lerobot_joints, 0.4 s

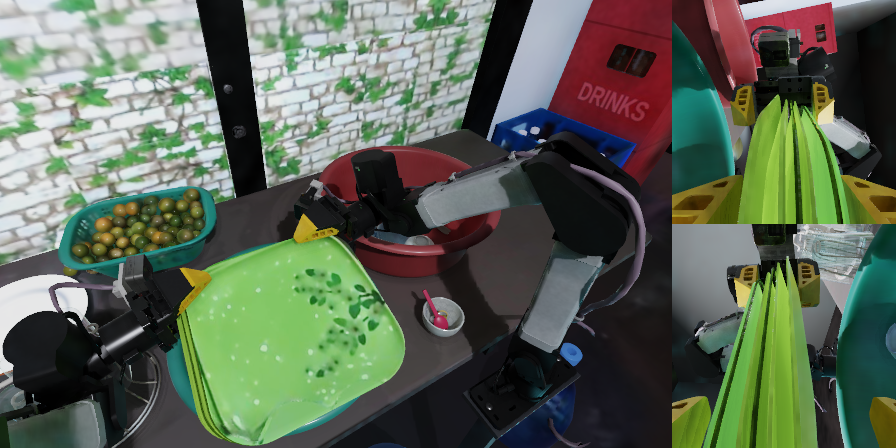R joints 21 95 53 22 -78 62, 286 -27 233, -16 98 -6, 15 -4 -99, 81. L joints -5 85 26 71 73 -92, 283 128 238, 21 -98 6, -17 2 99, 46. Camera -87 117 651, 65 -36 -67, -48 -88 0
{"right_j1.pos": 20.6, "right_j2.pos": 95.4, "right_j3.pos": 52.8, "right_j4.pos": 22.4, "right_j5.pos": -77.9, "right_j6.pos": 62.3, "right_grip.pos": 87, "left_j1.pos": -4.5, "left_j2.pos": 85.3, "left_j3.pos": 26.4, "left_j4.pos": 70.8, "left_j5.pos": 72.9, "left_j6.pos": -92.4, "left_grip.pos": 49}

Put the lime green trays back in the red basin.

{"right_j1.pos": 20.6, "right_j2.pos": 93.7, "right_j3.pos": 52.8, "right_j4.pos": 21.3, "right_j5.pos": -77.8, "right_j6.pos": 61.7, "right_grip.pos": 87, "left_j1.pos": -4.5, "left_j2.pos": 85.3, "left_j3.pos": 26.4, "left_j4.pos": 70.8, "left_j5.pos": 72.9, "left_j6.pos": -92.4, "left_grip.pos": 2}
